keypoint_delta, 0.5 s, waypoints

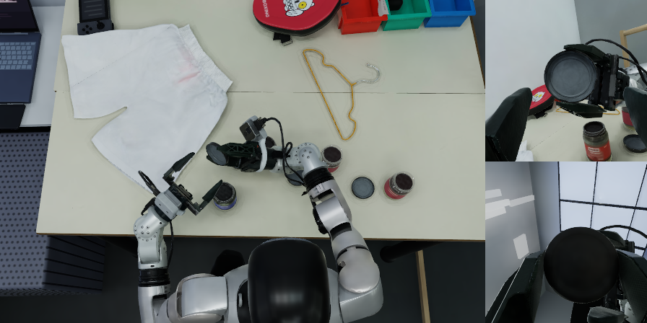R -65 879 307, -90 -44 -4, -44 90 0, 55. L -93 890 273, 69 -33 65, 72 19 -67, 75. Camera 1109, -1 95 31, 100 1 0

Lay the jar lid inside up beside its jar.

R498500497480541495517467495 L498501500504500498497498503
